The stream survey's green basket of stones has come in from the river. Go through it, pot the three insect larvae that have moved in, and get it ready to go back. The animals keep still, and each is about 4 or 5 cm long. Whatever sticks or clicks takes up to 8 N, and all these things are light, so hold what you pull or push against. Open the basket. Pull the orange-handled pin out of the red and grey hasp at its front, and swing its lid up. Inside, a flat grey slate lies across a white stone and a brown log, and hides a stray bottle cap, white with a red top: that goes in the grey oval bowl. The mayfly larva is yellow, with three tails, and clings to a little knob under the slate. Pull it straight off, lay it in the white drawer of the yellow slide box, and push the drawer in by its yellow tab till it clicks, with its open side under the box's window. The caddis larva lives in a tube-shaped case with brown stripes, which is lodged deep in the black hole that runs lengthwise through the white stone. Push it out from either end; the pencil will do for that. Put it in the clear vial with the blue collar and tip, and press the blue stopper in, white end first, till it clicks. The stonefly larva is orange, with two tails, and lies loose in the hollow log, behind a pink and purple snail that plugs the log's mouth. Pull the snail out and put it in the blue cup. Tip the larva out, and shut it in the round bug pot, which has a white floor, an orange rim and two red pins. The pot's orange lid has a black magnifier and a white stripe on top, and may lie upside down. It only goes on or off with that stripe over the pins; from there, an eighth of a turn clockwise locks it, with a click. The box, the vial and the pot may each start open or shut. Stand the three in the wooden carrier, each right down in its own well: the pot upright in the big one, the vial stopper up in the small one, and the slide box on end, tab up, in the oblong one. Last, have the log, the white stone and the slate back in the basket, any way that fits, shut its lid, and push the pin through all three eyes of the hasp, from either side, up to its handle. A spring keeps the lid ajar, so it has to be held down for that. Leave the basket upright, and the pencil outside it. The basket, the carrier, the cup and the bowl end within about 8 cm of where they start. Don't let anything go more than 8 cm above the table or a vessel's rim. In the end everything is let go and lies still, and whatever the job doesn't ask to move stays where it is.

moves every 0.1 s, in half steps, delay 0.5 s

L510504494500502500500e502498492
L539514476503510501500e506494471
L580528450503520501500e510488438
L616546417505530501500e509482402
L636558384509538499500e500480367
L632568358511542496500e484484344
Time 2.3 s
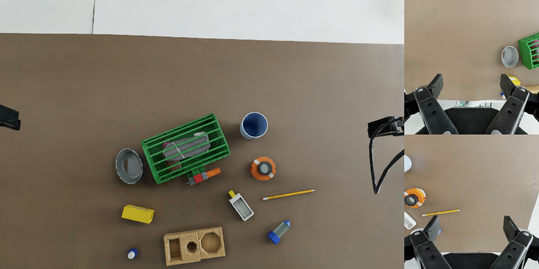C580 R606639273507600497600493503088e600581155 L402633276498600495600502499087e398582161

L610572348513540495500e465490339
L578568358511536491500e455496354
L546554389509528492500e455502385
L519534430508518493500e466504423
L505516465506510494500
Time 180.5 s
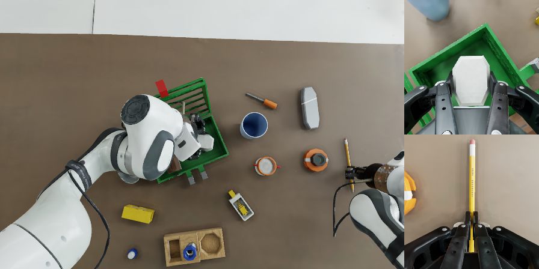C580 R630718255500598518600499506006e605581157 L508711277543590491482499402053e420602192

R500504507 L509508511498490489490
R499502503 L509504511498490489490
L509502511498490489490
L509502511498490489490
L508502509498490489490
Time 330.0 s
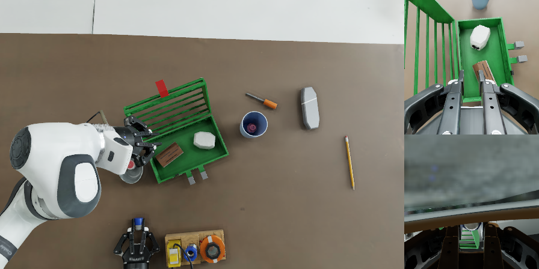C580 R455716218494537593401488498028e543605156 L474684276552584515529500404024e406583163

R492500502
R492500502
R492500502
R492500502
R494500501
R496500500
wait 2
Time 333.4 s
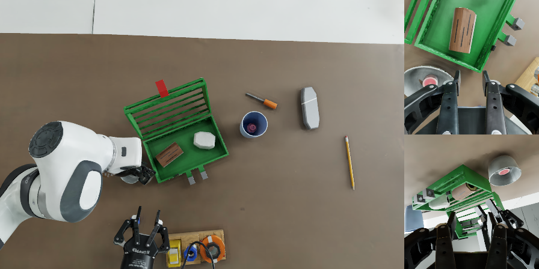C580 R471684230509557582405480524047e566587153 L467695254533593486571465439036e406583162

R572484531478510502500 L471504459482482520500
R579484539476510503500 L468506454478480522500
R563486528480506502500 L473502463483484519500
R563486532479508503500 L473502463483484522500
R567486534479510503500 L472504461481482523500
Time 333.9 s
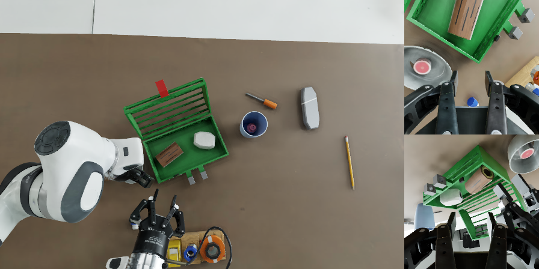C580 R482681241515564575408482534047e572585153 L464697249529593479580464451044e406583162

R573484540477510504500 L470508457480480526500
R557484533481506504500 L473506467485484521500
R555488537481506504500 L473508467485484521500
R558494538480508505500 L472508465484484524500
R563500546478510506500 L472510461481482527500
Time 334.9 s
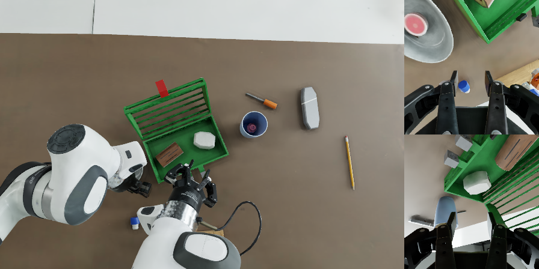C580 R505679258526577559416489552047e579583155 L460700238519592466593472476044e406583162

R524526521490496503500 L475510473487488524500
R507512503493496504500 L473512467484484528500
R497502495493494504500 L469514460482480532500
R495498491494494506500 L470518457480478533500
R495498491493494504500 L473514467484484528500
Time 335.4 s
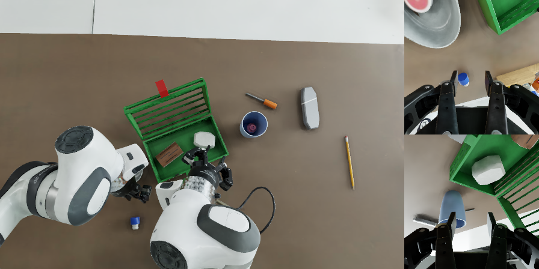C580 R516681268529579554419491557047e580584158 L458702233514591461597479486044e407583162

R496498493493494504500 L477518474489490521500
R498498492493496504500 L480520479493496516500
R498498492493496504500 L480520479495498515500
R498498492493496504500 L482520481495498515500
R498498492493496504500 L482518485497498514500
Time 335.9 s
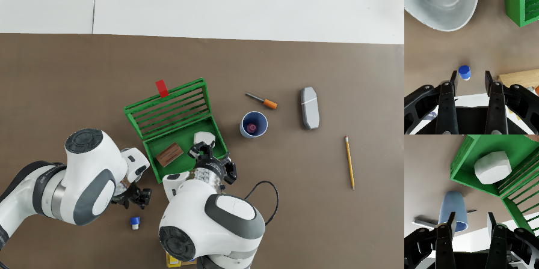C580 R518684270529580553419491558047e580585160 L456704227508589454599490498044e407583163

R498498492493496504500 L483520487498498513500
R498498492493496504500 L484520489498498513500
R499496494495496503500 L483520491500498512500
R500494496 L485514495500498512500
R501494495 L486510499501498509500
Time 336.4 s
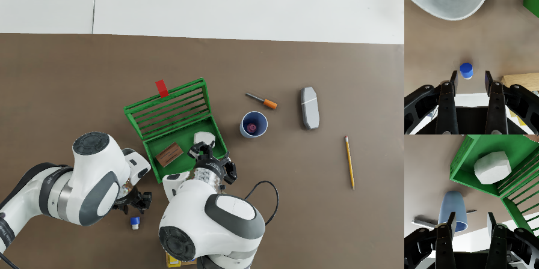C580 R518684270529580553419491558047e580585160 L455707224506587451600494502044e408584165

R500494493 L487506501501498509500
R500494493 L488506503501498509500
R501494495 L488506503501498509500
R501494495 L487506501501500509500
R501496495 L487504501501500509500
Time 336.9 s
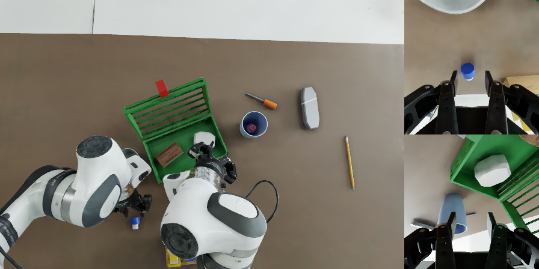C580 R518684270527582551418492557047e580585160 L454710221505586450600496503044e409584165

R501498495 L487504501501500509500
R502500496 L487504501501500509500
R502502496 L487504501501500509500
R504502495 L487504501501500509500
R504502495 L489504502500498507500
R502502496 L494504501
R502502496 L494502501
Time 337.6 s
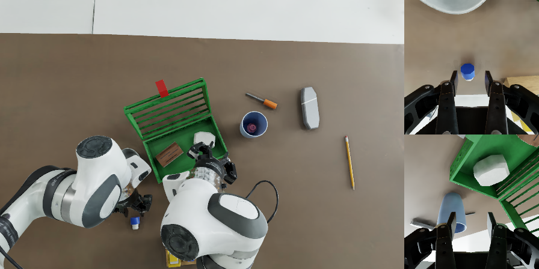C580 R517683270526582551418491556047e580584160 L454710221505586450600496503044e409584165

R502502496 L494502501
R502502496 L495500503
R502502496 L495500503
R502502496 L495500503
R502502496 L495500503
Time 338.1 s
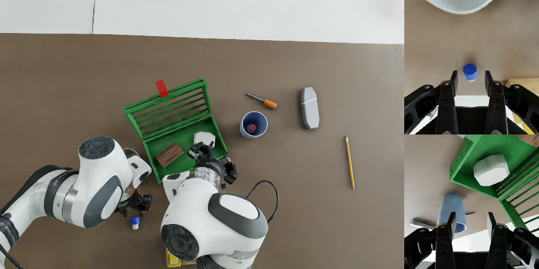C580 R517683270526582551418491556047e581584160 L453710221502587450600499503044e409584165

R502502496 L495500503
R502502496 L497500502
L497500502
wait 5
L500510493
L500518488
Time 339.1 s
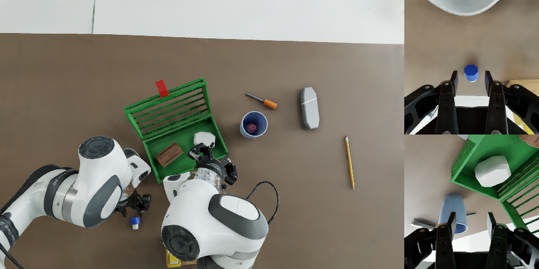C580 R518684269527582551418492556047e581584160 L453710222502587450600500504044e409584165

L500524484
L501522486
L502522487
L502520487
L502520487
L502520487
L503522486
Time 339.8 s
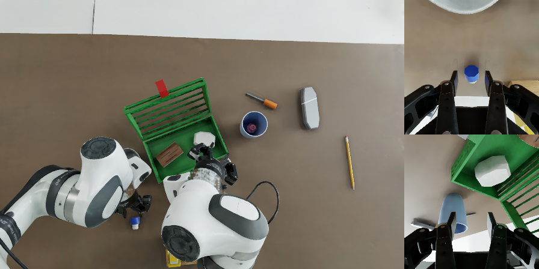C580 R518684269526582551418492556047e581584160 L453712220501586449600500503044e409584166

L504518488
L506514490
L506508494
L507506496
L507504496
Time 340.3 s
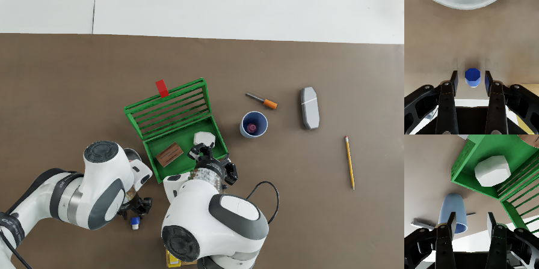C580 R518684269526582551418492556047e581584160 L452715219501586449600501503044e410584166

L507504496
L507504496
L507504496
L507504496
L506504494
L506502494
L507500496
L507498496
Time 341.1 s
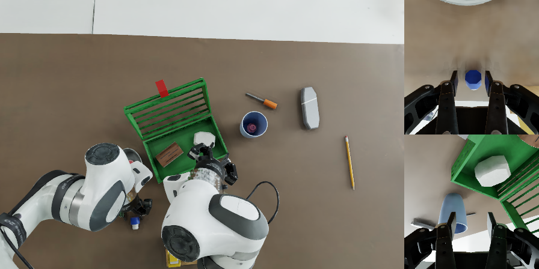C580 R518684269526582551418492556047e581584160 L452717218500586449600501503044e410585167

L507496496
L507496496
L507496496
L507496496
L507496496
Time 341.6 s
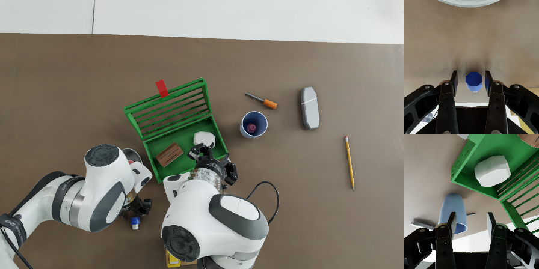C580 R518684269526582551418492556047e581584160 L452718218501587450600501503044e410585167

L507496496
L505496497
L503496498
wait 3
L497498499
hold
hold
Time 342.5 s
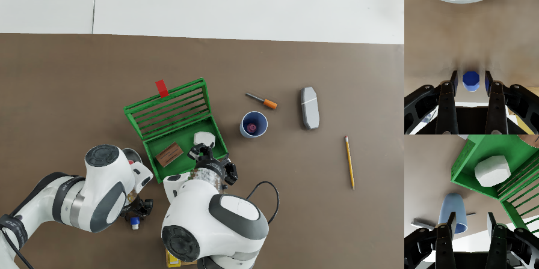C580 R518684269526582551418492556047e581584160 L453717217502586450600500504044e410585167

hold
L499498498500500500460
L499498498500500500460
L500498500500500500460
L500500500500500500470
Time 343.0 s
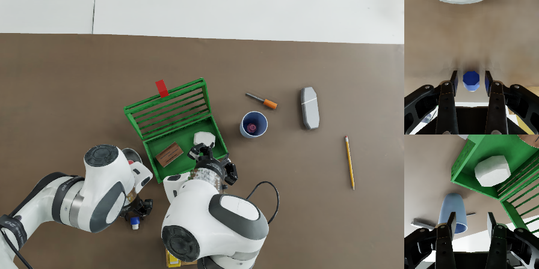C580 R518684269526582551418492556047e581584160 L453717217502586450600500504044e410584166

L500500500500500500475
L500500500500500500475
R527500514501506502500 L500474500501500502475
R554500528500512500500 L502448499504500502490
R562500530500512500500 L502440499
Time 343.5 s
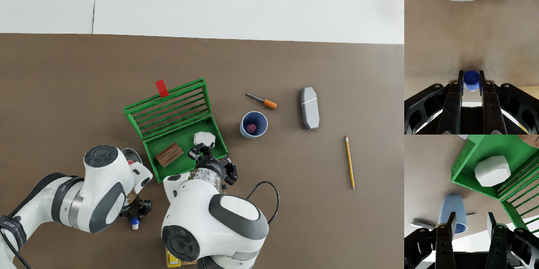C580 R518684269526582551418492556047e581584160 L453717217502587450600500504025e410584166

R575500537500514500500 L503426493515498510490
R578500537500514500500 L504420491524494516490
R569500529500512500500 L500432488526494520490
R572498531500514500500 L499434487532494523490
R575498532500514500500 L498438489538494524490
